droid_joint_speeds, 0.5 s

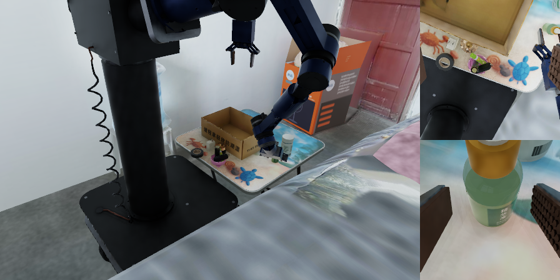R joints -52 83 -51 -34 28 121, 492 -191 29, 66 33 -68, 44 -90 0, 54. L joints -10 94 -38 75 -82 100, 449 4 411, 2 0 -100, 39 -92 1, 75. Camera -423 -823 786, 55 65 -53, 76 -65 0

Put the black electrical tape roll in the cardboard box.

[-0.06, -0.50, -0.86, 0.16, 0.32, -0.26, 0.09, 0.00, 0.00, 0.00, 0.00, 0.00, 0.00, 0.00]
